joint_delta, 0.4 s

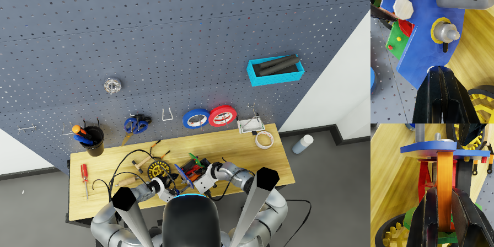R joints -51 -48 62 9 -14 -14 34, 272 -52 106, 16 58 -80, 68 52 52, 13. L joints -38 46 -64 18 44 -15 8, 276 33 80, 47 -73 -49, -34 37 -87, 0. Camera 6 17 1128, 43 -3 -90, -4 -100 1

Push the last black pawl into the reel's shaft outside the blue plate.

R500500500500500500500487 L491470490529513507498500
